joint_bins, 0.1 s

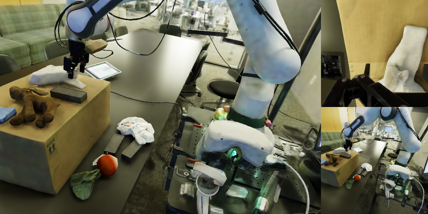R joints 0 38 -3 -92 2 140 -6, 726 -27 300, 14 0 -99, -3 100 0, 78. Camera 190 656 678, 16 -84 -52, -95 -27 15

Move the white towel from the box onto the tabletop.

128 129 128 129 128 129 127 219
